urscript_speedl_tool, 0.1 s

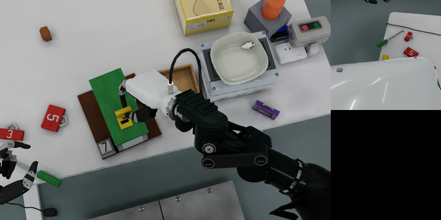R -88 864 262, -73 60 -31, -40 0 92, 10, tips -26 128 157, -33 164 176, -33 125 126, -53 131 115, -72 137 105. L -280 858 161, 87 15 48, -37 -45 81, 30, tips 29 117 194, 31 183 204, 39 130 153, 60 135 147, 81 139 140. Camera 1118, 0 96 29, 100 0 0

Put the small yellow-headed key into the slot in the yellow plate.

speedl(in_tool([0.002, -0.016, 0.024, 0.05, 0.04, 0.02]), a=5) # right
rq_move(255) # right
set_thumb([0.000, 0.000, 0.000]) # right
set_index([0.000, 0.000, 0.000]) # right
set_middle([0.000, 0.000, 0.000]) # right
set_ring([0.000, 0.000, 0.000]) # right
set_little([0.000, 0.000, 0.000]) # right
speedl(in_tool([0.003, 0.001, -0.005, 0.01, 0.03, 0.00]), a=5) # left
rq_move(158) # left
set_thumb([0.000, 0.000, 0.000]) # left
set_index([0.000, 0.000, 0.000]) # left
set_middle([0.000, 0.000, 0.000]) # left
set_ring([0.000, 0.000, 0.000]) # left
set_little([0.000, 0.000, 0.000]) # left
